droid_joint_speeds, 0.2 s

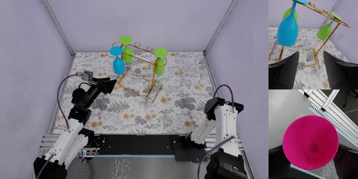R joints 160 70 77 -59 -26 -53, -295 -246 254, -67 -22 -71, -56 78 29, 78. L joints -16 40 29 18 17 -30, 273 155 287, 84 -54 12, -53 -72 45, 55. Camera -169 19 940, 50 1 -86, 1 -100 -1

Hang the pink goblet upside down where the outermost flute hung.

[-0.15, -0.25, -0.06, -0.11, 0.37, -0.05, 0.32, 0.12, -0.13, 0.22, -0.37, 0.34, -0.41, 0.39]
